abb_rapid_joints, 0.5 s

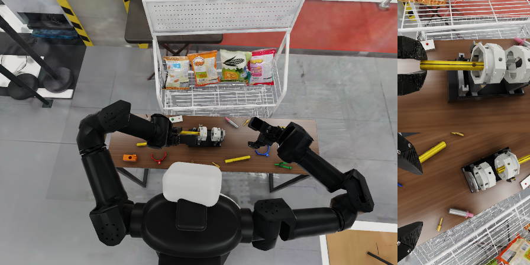R joints -51 -79 52 -131 -42 60 31, 426 -263 188, 33 31 -89, 89 -41 18, 80. L joints -123 20 -147 -122 85 30 24, 444 102 118, 47 -15 -87, -88 5 -48, 17. Camera 4 -26 1327, 35 2 -94, 5 -100 -1
T_ROB_R: MoveAbsJ [-50.8,-78.7,52.0,-130.7,-42.3,60.3,31.0], vmax, fine, tool0;
T_ROB_R: g_MoveTo 79.5;
T_ROB_L: MoveAbsJ [-122.5,20.3,-147.1,-122.0,84.8,29.8,24.5], vmax, fine, tool0;
T_ROB_L: g_MoveTo 17.0;

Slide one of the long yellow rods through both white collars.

T_ROB_R: g_MoveTo 79.7;
T_ROB_L: MoveAbsJ [-120.4,19.3,-144.2,-120.3,86.2,31.5,25.1], vmax, fine, tool0;
T_ROB_L: g_MoveTo 0.0;
